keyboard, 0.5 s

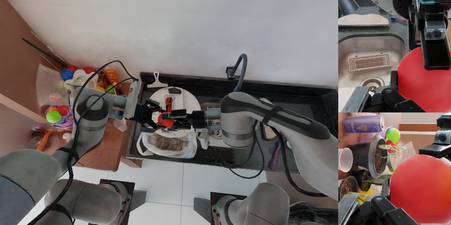R -14 612 262, -96 26 9, -26 -97 3, 68. L -17 609 263, 91 42 -8, -9 1 -100, 68. Camera 949, 0 90 44, 100 0 0

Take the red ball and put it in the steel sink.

R> x13 L> a24 r11 j1 z20
